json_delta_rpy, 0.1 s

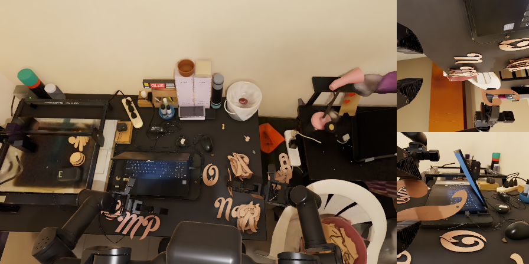R 361 -125 157, 23 90 -36, -2 -37 -93, 62. L 237 180 133, -8 -93 -36, -12 -35 93, 37. Camera 70 9 1344, 43 2 -90, 3 -100 -1

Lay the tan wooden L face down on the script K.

{"right": {"position": {"x": 7.0, "y": -4.2, "z": -3.5}, "rotation": {"roll": -1.8, "pitch": -0.1, "yaw": 0.2}, "grip": 0.49}, "left": {"position": {"x": -2.3, "y": 8.6, "z": -1.9}, "rotation": {"roll": 1.3, "pitch": -0.7, "yaw": -0.5}}}
